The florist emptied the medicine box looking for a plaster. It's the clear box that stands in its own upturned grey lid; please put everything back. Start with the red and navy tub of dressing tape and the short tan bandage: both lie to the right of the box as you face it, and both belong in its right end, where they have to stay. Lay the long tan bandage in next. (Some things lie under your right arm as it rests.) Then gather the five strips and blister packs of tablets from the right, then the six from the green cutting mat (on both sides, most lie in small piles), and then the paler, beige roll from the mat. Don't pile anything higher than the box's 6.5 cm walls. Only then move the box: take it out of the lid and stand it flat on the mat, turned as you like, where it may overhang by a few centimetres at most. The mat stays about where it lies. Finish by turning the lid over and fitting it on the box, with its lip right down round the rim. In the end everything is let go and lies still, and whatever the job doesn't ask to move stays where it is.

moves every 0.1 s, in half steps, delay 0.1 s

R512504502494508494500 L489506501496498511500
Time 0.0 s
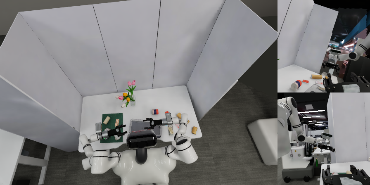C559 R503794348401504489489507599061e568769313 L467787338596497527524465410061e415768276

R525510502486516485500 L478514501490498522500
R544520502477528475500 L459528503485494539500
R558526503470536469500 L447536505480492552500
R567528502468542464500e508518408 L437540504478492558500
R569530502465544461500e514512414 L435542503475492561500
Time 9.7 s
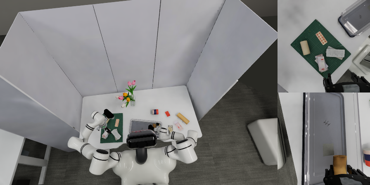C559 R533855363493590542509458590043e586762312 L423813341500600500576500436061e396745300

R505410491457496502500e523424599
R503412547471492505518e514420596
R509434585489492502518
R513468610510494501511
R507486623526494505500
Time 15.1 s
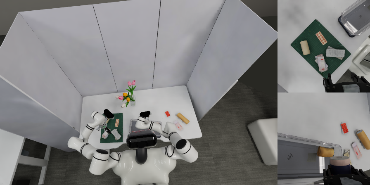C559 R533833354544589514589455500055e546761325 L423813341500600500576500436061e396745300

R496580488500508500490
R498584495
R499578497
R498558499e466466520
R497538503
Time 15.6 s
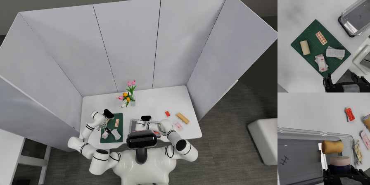C559 R534853349546588509589454491055e541756328 L423813341500600500576500436061e396745300

R497516509502500501514
R496502505500500500505e484486505
R495498502
R497498503
hold
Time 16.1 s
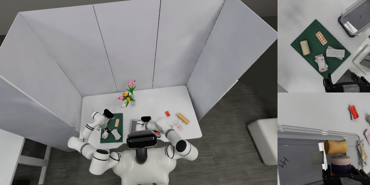C559 R533856350546588509589455491059e536752331 L423813341500600500576500436061e396745300

hold
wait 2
R490480499501500503500
R480462497
R485434501502496526500
R492414504504492550500
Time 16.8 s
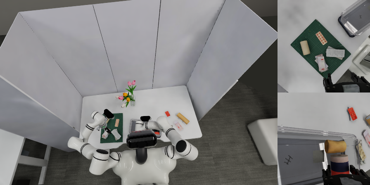C559 R530851349542590510591459492059e542749334 L423813341500600500576500436061e396745300

R555420529502482545500e710442553
R605438553500472530500e705436517
R631474563499470508500
R629498563498470495500
R627506556497470490500
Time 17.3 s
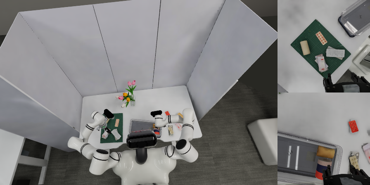C559 R545838358515598514597483517059e581737341 L423813341500600500576500436061e396745300

R622506556498470493500e574472470
R625506555496470492500e569478466
R626508553497472490500
R623506555498470493500
R621506554498470493500
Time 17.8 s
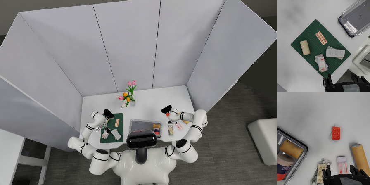C559 R575840372517597516584477549059e597730335 L423813341500600500576500436061e396745300

R616512550498474493500
R605520546498476493500e513518481
R569530528499486496500e503532486
R535538508498496499500
R506526500
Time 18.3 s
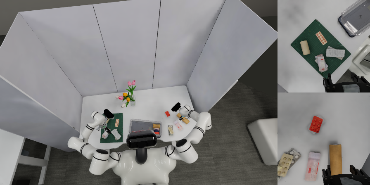C559 R600845384519596519570473567059e602730331 L423813341500600500576500436061e396745300

R501510498
R496504499
hold
hold
hold
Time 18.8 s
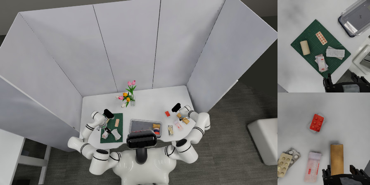C559 R600847384518597518570474567059e600733331 L423813341500600500576500436061e396745300

hold
R504516501
R507530504
R507548504
R506558508500498500500
R501550503
R496536501
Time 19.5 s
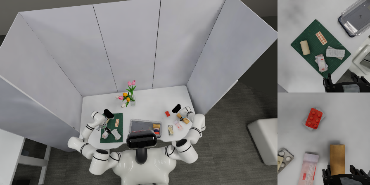C559 R603856385519596519568473568059e595739331 L423813341500600500576500436061e396745300

R496516501499502502475
R496504501499502502474
R497500503500500500484
R499500502500500500491
R492476497500500500491
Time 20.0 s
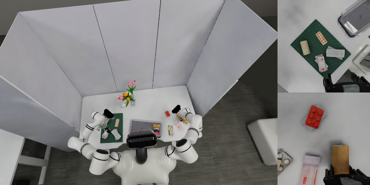C559 R603860385519597518569474567043e593742331 L423813341500600500576500436061e396745300

R489452494500500500491
R498444493
R504444493
R504468495
R508488501e509498492
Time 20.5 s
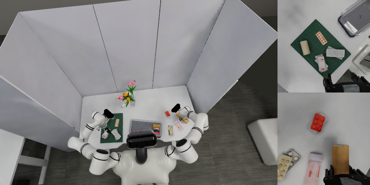C559 R600849384518597518570475567043e599734331 L423813341500600500576500436061e396745300

R504498499e504506495
R501502496
R501502496
hold
hold
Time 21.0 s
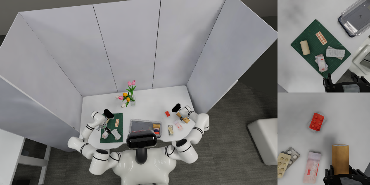C559 R601849384519597518569474568043e600734330 L423813341500600500576500436061e396745300

hold
R478496497503496499490
R454492493505490498490
R417486484508480496490
R394478483510476495490
R373474482510470495490
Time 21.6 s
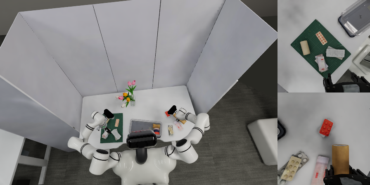C559 R589847381519595524564470571043e599734331 L423813341500600500576500436061e396745300

R371474481513470494490e468536508
R365476480513470494490e456550506
R363480474512472496490
R361480474512470496490
R360478476512470496490
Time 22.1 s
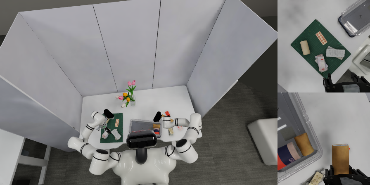C559 R557841375517591538543458580043e589742334 L423813341500600500576500436061e396745300

R360476476512472496490
R358476477512472496490e396546503
R357476474512470496490e389540496
R360478471512472496490
R373502476510474495490
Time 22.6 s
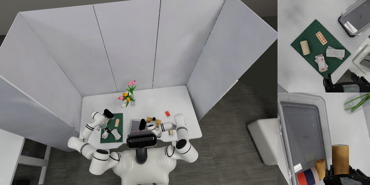C559 R523835370511585552520447583043e565751336 L423813341500600500576500436061e396745300

R387524478510478497490
R437558485505486498490
R473582491502494501490e464518475
R504582499e478516478
R504570501
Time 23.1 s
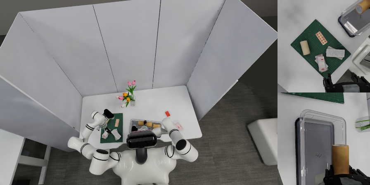C559 R506847367506582557509442581043e547756331 L423813341500600500576500436061e396745300

R506552500
R510536497
R505518498500500500514
R502506501500500500507
hold
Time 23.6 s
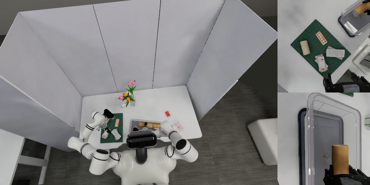C559 R508857367506582557509443581048e546759327 L423813341500600500576500436061e396745300

hold
hold
hold
R501478490496500501500
R499458478494500500500
R499436485470500502500
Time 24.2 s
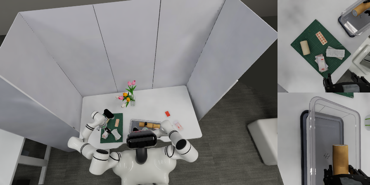C559 R507854365506583555509444583050e548757329 L423813341500600500576500436061e396745300

R500422494446500505500
R535420514451522513511
R564434505458540517511
R597468495478554516508
R612490494497566514500
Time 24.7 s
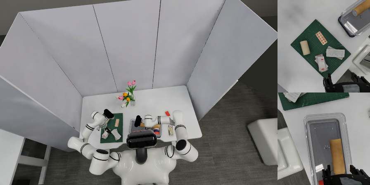C559 R514838361501598519529481594059e565746340 L423813341500600500576500436061e396745300

R617502485501568511500e610530442
R614502488501568511500e605530428
R616508482500568513500
R614510482502568513500
R613528484502568513500
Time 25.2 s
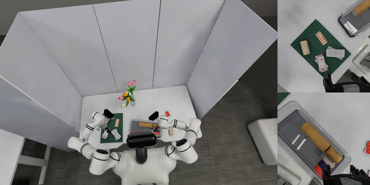C559 R541838359500598520580489558060e590751325 L423813341500600500576500436061e396745300

R611546483500568513500
R605566483500564513500e538526395
R594578484501558511500e517532400
R562570479499538508500
R532550486498520506500
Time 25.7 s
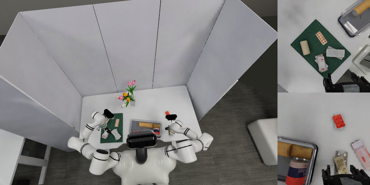C559 R567852356500598521600498507060e603755303 L423813341500600500576500436061e396745300

R509522499501508504500
R502506501
hold
hold
hold
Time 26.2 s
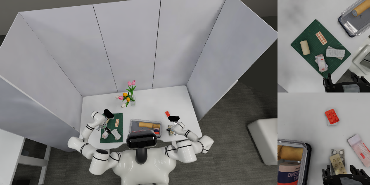C559 R570856355500598521600500501060e602756299 L423813341500600500576500436061e396745300

hold
R497504501
R497510501
R499512502
R499506504
R499506504
R497508503
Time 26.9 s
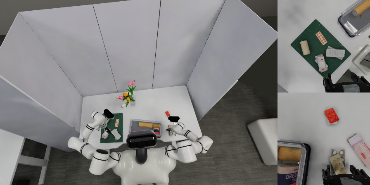C559 R570859355499598521600501501060e602757300 L423813341500600500576500436061e396745300

R497510503
R497508503
R499508504
R499508504
R496510505
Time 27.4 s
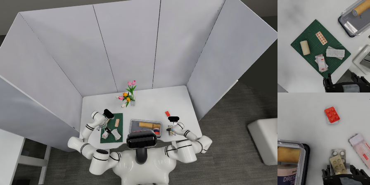C559 R570861355499598521600501500060e601758300 L423813341500600500576500436061e396745300

R496506505
R497504503
R497506501
R497506501
R497504501
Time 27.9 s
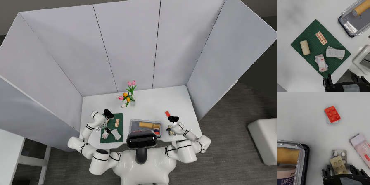C559 R570862356499598521600501500060e600758300 L423813341500600500576500436061e396745300

R499504502
R499506502
R497506501
R497504501
R497504501
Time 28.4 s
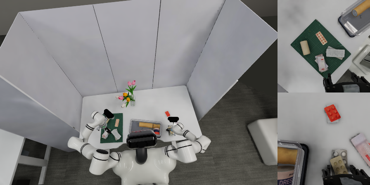C559 R570864356499598521600501500060e599759300 L423813341500600500576500436061e396745300

R499504502
R500500500
R500500500
hold
hold
R500500500500500500490
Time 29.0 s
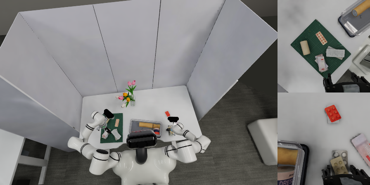C559 R570864356499598521600501501061e599759300 L423813341500600500576500436061e396745300

R500498500500500500490
R498498499500500500483
R496500499500500500488
R498500499500500500493
R500500500500500500495
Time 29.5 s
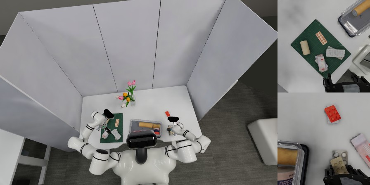C559 R570864356499598521600500501046e599759300 L423813341500600500576500436061e396745300

R500494500500500500495
R500486500500500500495
R502472501500500500505
R504462499
R506454502
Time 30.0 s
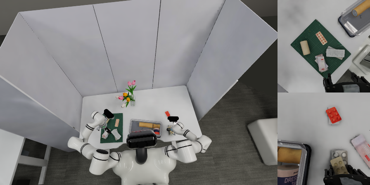C559 R569860356499598521600501501046e601758301 L423813341500600500576500436061e396745300

R506450500
R506468502
R508490503
R506500500
R504500501e496506492
